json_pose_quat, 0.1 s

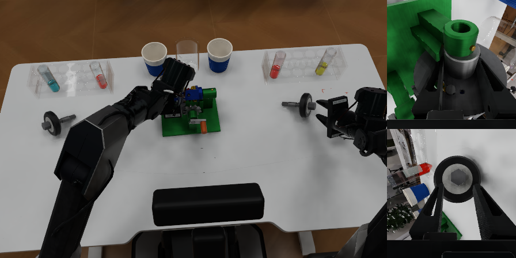R 407 -359 67, 75 21 -63, -62 -9 -78, 35. L 474 43 80, 61 -13 -78, 79 3 62, 36. Camera -31 16 819, 47 -2 -88, -7 -100 -1
{"right": {"position": [0.407, -0.359, 0.067], "rotation": [0.354, -0.696, 0.573, -0.249], "gripper": 0.035}, "left": {"position": [0.474, 0.043, 0.080], "rotation": [0.279, 0.672, 0.661, 0.182], "gripper": 0.036}}

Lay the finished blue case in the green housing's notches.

{"right": {"gripper": 0.037}, "left": {"gripper": 0.048}}
